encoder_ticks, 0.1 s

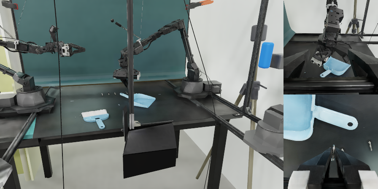R joints 2 21 7 -15 69 -59, 47 -61 83, 26 -11 -96, 40 91 0, 3. L joints 1 -55 68 -1 -12 -1, 0 179 308, 1 -100 0, -100 -1 3, 65. Camera -1128 133 425, 92 -22 -32, -23 -97 0
2066,2283,2133,1874,2839,1379,3,2055,1424,2819,2037,1906,2041,65

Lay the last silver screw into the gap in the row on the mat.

2008,2314,2109,1854,2815,1279,2,2055,1424,2819,2037,1906,2041,65
